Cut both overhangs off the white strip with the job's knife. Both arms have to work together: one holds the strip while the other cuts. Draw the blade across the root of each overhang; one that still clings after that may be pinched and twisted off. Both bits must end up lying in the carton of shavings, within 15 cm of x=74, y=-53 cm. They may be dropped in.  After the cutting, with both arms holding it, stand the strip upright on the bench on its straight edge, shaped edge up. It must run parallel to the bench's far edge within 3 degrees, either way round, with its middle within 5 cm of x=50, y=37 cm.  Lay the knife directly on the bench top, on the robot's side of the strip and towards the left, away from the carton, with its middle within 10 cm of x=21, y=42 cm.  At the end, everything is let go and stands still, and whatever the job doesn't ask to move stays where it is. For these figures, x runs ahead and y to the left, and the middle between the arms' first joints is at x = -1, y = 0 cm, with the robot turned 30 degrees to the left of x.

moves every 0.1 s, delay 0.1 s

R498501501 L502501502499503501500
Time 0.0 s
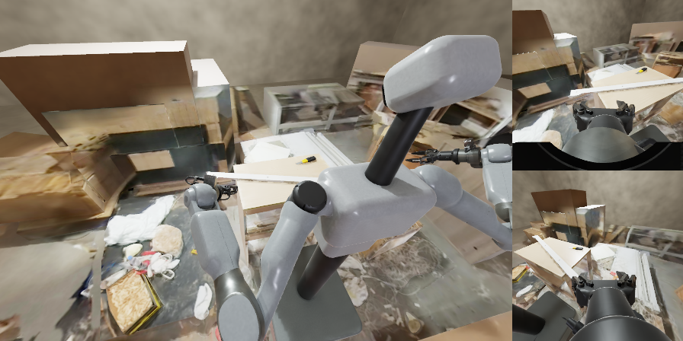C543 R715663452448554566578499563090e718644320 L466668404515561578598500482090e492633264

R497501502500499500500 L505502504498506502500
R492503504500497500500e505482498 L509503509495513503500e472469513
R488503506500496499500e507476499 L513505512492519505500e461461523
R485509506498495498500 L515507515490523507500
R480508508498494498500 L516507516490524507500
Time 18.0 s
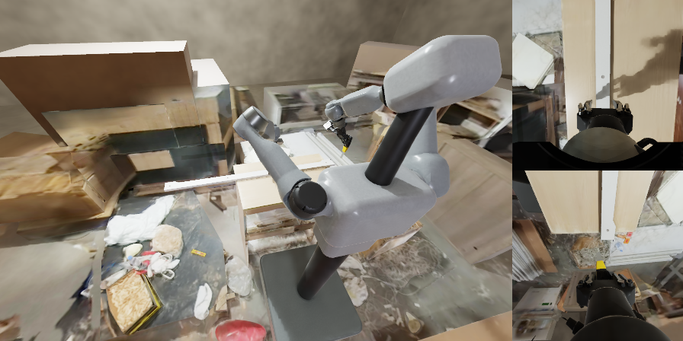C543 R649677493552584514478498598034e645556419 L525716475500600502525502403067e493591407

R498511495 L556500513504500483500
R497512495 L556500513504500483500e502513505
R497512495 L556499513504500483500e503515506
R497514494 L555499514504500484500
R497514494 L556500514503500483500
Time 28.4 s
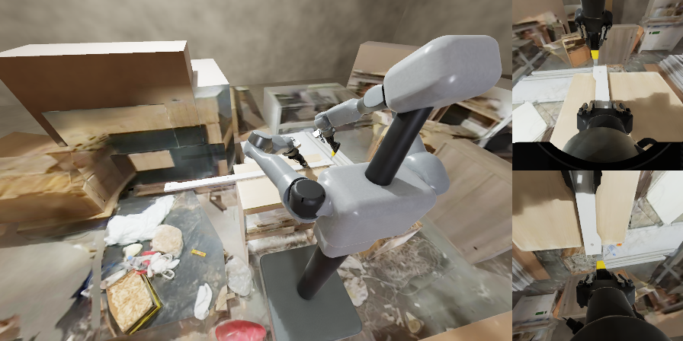C543 R641696508552583519480490597034e632572430 L597718491567572516525499403044e500621415

R496510503
R497512501
R496512500
R496512500
R496511500
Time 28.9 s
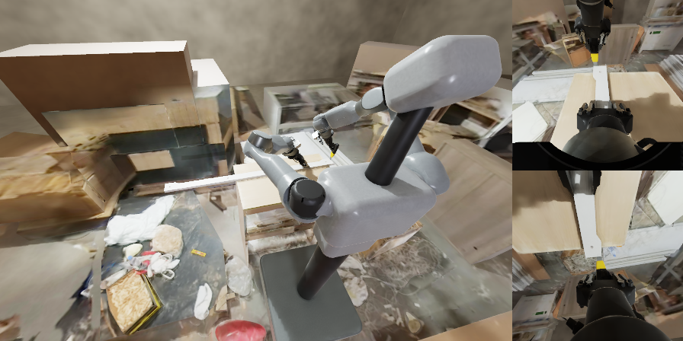C543 R640700508552583519480490597034e633575432 L597718492567572517525499403044e500621415

R497503501
R498496501
R498491501e507496499
R499488501e508494498
R499489501
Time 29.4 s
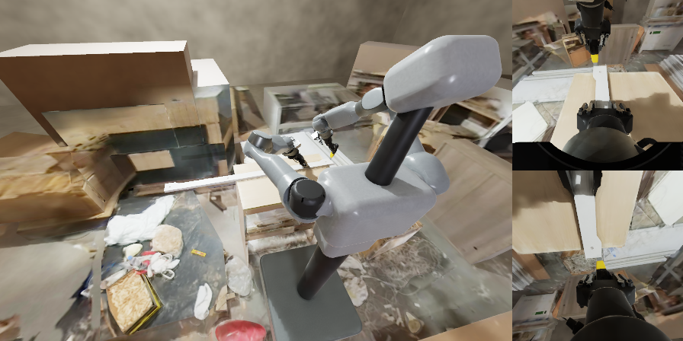C543 R640700508552583519480491597034e633576433 L597718492567572517525499403044e500621415

R500490501
R499494501
R499497501
hold
hold
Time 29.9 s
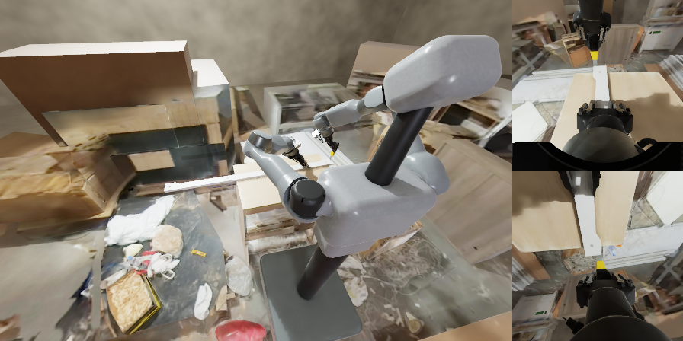C543 R640697509551584519480490597034e634574432 L597718492567572517525499403044e500621415

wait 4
R500499498
R501499497
R505498492
R508497488
R509482489
R509469492
R504466486498501504490
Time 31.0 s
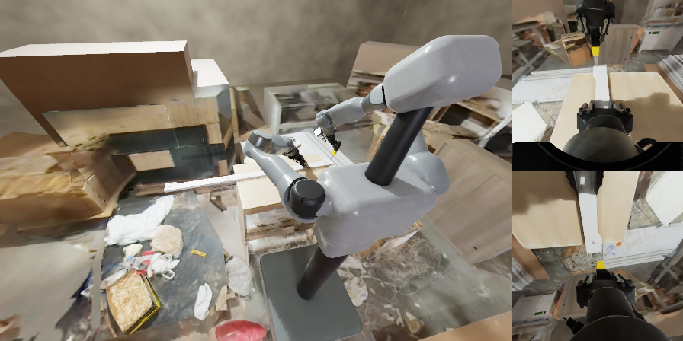C543 R641691506551584520479489597034e638569429 L597718491567572516525498403044e500621415

R500471478497501508490
R490488465494501513490 L500498501
R482502457493501517490 L500496501
R478510452492500519490 L495493500501500499490
R478509452492500520490 L489489500502500498490
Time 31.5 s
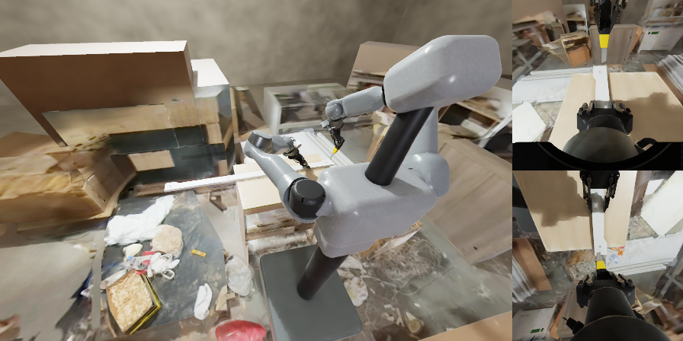C543 R635682494533593515481491598034e651558420 L598718490567572515524498403044e499620414

R477508453492500520490 L477490501
R477509453492501520490e539497484 L470494502
R474510453492501519490e534499485 L468497501
R475510454492500518490 L468496500
R466512454492500519490 L469496500
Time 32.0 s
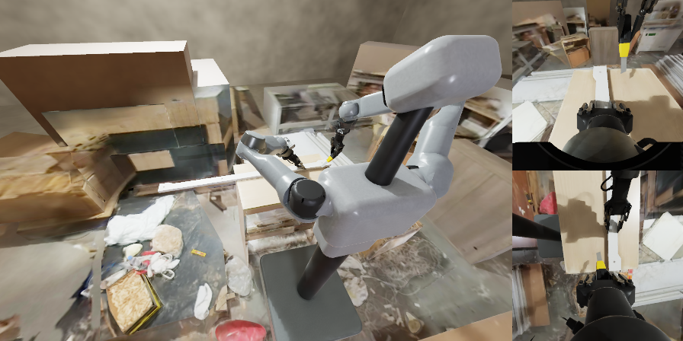C543 R621685474499600506483494598034e671556413 L587716487569571515523498403044e492619410

R460513454492501520490 L470498501
R454514457493500518490e520515503 L481502503501499501490
R452517460493500517490e511517509 L491504505500499502490
R449518465494500514490 L497503506
R447520469494500512490 L497501506
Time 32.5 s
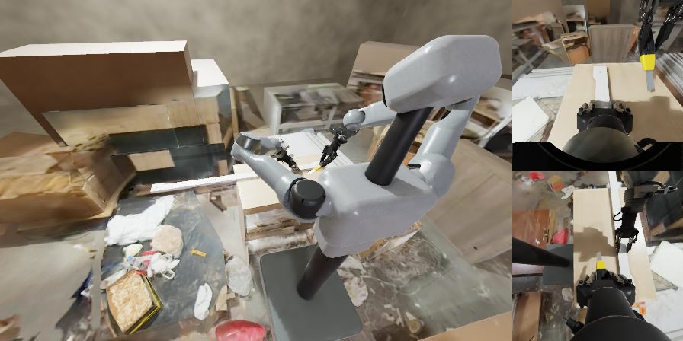C543 R598689458467595499485496599034e682563413 L579718485568572514523498403044e488618407

R445520472494500511490 L496500506
R445521473495500510490 L496500505
R445521472495499510490 L496500505
R444520471495499510490 L496500505e502495502
R445521472495500510490e481533527 L496500505e502494502
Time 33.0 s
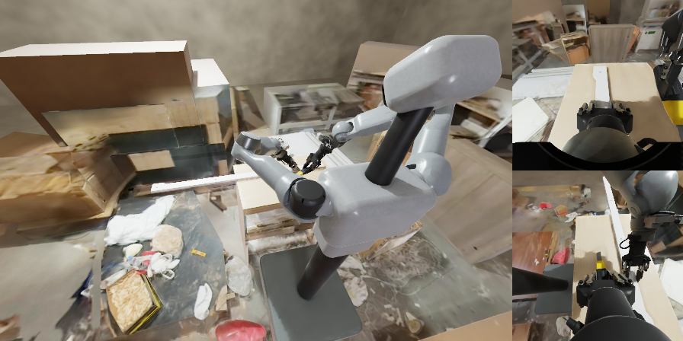C543 R569696450448586496487497599034e677573424 L579718485568572514523498403044e488618408

R445521473495500510490e480536527 L496501505
R445521472494499510490 L496501505
R445521473495499510490 L496500505
R445521473495500510490 L496500505
R445521472495500510490 L496500505
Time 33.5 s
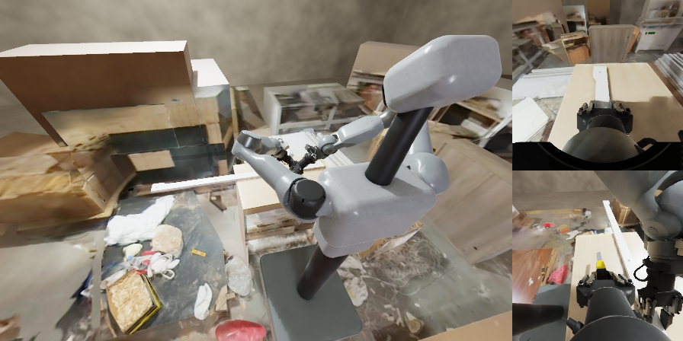C543 R540702443433574494488497599034e665588435 L579718485568572514523498403044e488617408

R449522473496499509490 L496501505
R454524474496499507490e472544514 L496500505
R471525479496499504490e481538509 L497500505
R485525484496499502490 L497501505
R495521490 L496500505
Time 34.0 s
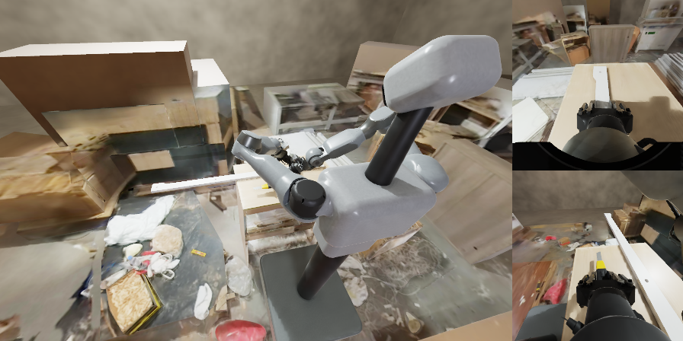C543 R519710437423564492489498599034e653605442 L579718486568572515523498403044e489617408

R498517491 L496500505
R500513491 L496501505
R501511491 L496501504
R501508491e502510501 L496501504
R502506491e503509500 L496501504
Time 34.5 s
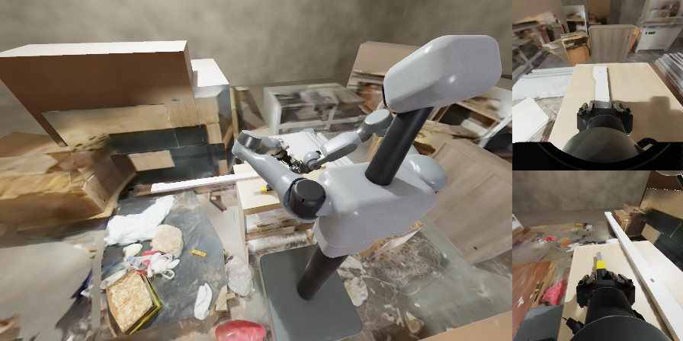C543 R517715436423563492489499599034e651609443 L579718486568572515523498403044e489617408

R502504493 L496501504
R502504493 L496501504
R502504493 L496501504
R502504493 L496501504
R502504493 L496501504
R502504493 L496501504
R502504493 L496501504
R502503494 L496501504
R501502495 L496501504
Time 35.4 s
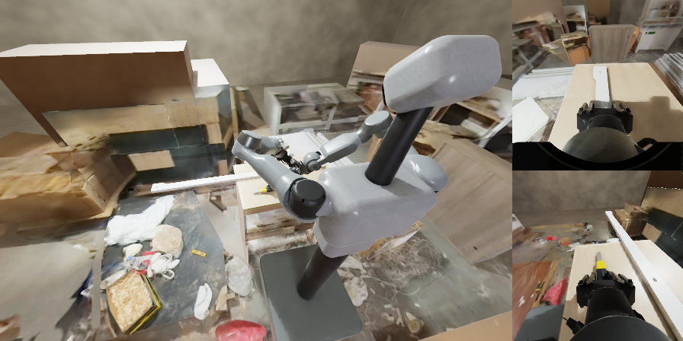C543 R517716436423563491489500599034e651611443 L579718486568572515523498403044e489617408

R501502497 L496501504
R501501498 L496501504
L496501504
L496501504
L496501504
L496501504
R501501500500500500519 L496501504
R501501500500500500519 L496501504
R500501500500500500516 L496501504
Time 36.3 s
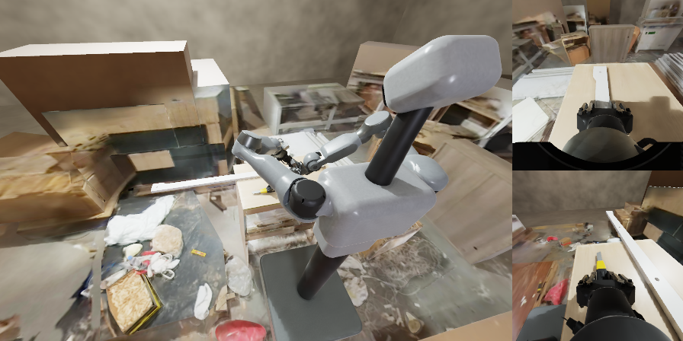C543 R518716435423563491488500599040e652611443 L579718486568572515523498403044e489617408

R500501500500500500505 L496501504
L496501504
L496501504
L496501504
R505496500 L496501504
R510491501 L496501504
R523480504 L496501504
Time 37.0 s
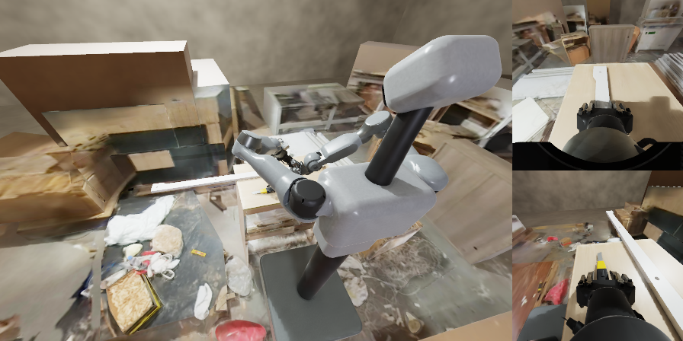C543 R519715434423563491488501599051e654610442 L579718486568572515523498403044e489617408

R534471507 L496501504
R545469513501501498500 L496501504
R551470516501501498500 L496501504
R555479521502500496500e551480480 L496501504
R557489524502500494500e546485479 L496501504
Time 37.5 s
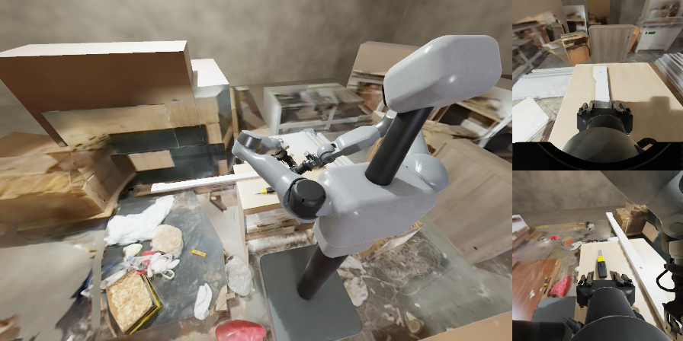C543 R538704437425566490487501599051e671599437 L579718486568572515523498403044e489617408

R556494526502500494494 L496501504
R556497526502500493494 L496501504
R557498527502500493493 L496501504
R557497529503500493500 L496501504
R557498529503501493494 L496501504
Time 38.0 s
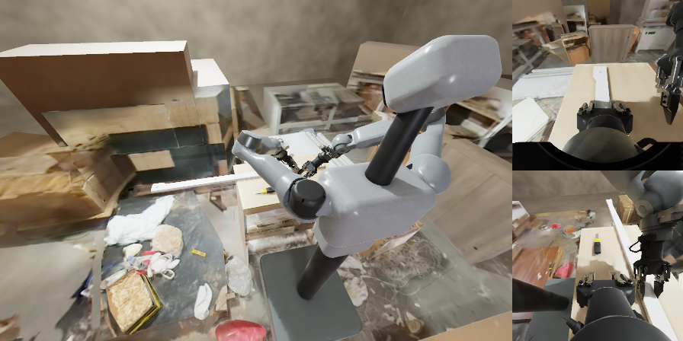C543 R566703446434574489484501599044e688593427 L579718486568572515523498403044e489617408

R556497528502500493500e528497478 L496501504
R557498527502500493494e526499479 L496501504
R556497528503501493500 L496501504
R556497526502500493495 L496501504
R556497527502500493500 L496501504
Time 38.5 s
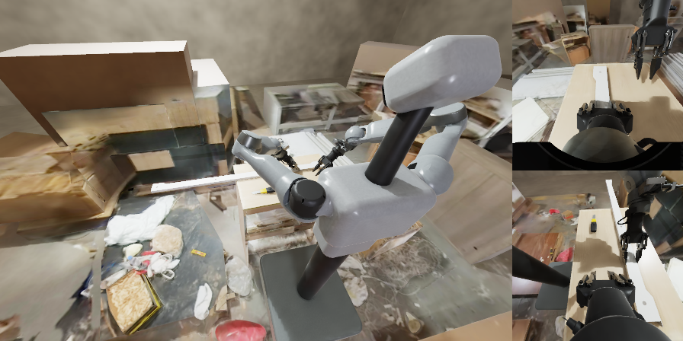C543 R595703457445583490482500598036e700590417 L579718486568572515523498403044e489617408

R556498528503500493495 L496501504
R556498526502500493500 L496501504
R556498527502500493494e512503488 L496501504
R556500529503500493500e510504491 L496501504
R543506537503500492495 L496501504
